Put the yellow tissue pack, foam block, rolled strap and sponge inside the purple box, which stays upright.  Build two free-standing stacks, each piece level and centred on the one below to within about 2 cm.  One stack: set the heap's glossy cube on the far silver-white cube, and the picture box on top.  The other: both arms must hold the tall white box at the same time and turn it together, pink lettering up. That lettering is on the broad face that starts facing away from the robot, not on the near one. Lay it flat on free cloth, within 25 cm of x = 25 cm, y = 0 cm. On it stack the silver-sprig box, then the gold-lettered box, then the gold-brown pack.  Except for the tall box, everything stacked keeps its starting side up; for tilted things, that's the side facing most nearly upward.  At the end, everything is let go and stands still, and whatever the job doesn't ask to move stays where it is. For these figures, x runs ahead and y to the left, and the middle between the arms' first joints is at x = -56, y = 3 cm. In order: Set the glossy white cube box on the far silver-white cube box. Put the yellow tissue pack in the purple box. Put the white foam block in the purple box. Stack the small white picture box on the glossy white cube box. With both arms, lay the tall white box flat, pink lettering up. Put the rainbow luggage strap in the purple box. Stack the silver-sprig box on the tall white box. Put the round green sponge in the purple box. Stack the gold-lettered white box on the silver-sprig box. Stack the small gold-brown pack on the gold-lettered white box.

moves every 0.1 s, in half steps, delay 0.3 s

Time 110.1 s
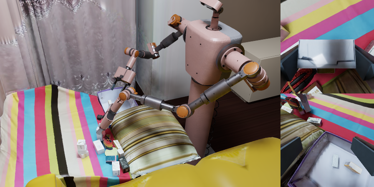C534 R459744614457560432418505557078e531731729 L439759541449586508517501599065e554699502

R523446461450478507500 L560390556502554501500
R523446461449478507500 L563392549500554500500
R523444460447476504500 L564392551501554498500
R521446459448476502500 L564392551501552498500
R520440456447476504500 L564392553501552498500
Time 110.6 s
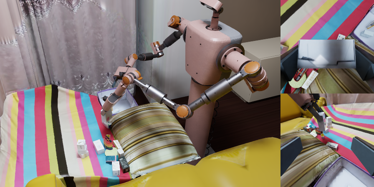C534 R464728605470520407406512533078e540733731 L452732555457586528556501583065e551691495

R520438456447474506500 L562390552502554501500
R521438459448474509500 L558396546502550501500
R519440458448476509500 L556404546501546498500
R516442461453478506500 L542426537501534498500
R516446463457478506500 L532442529500526500500
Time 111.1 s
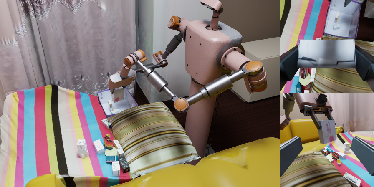C534 R470714595494474404401512503078e544742709 L469705568477586545589500545065e547678493

R512460472468484507500 L524456522500520500500
R509472480477488504500 L519464518500516500500
R508476484482490504500 L511480510500508500500
R505480485484492503500 L503494503
R503488491491494501500
